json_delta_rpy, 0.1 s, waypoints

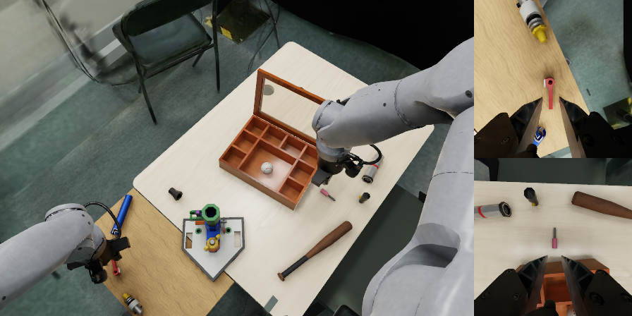R 301 -415 77, -13 -5 -99, -37 93 0, 21. L 400 185 27, -1 0 -100, 11 99 0, 27. Camera 91 -19 902, 41 -23 -88, -48 -88 0

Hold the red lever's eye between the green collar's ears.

{"right": {"position": {"x": 0.4, "y": 0.2, "z": 0.4}, "rotation": {"roll": 0.1, "pitch": 0.3, "yaw": -0.1}, "grip": 0.28}, "left": {"position": {"x": -1.2, "y": -0.2, "z": -4.8}, "rotation": {"roll": -0.2, "pitch": -0.1, "yaw": -0.1}, "grip": 0.33}}
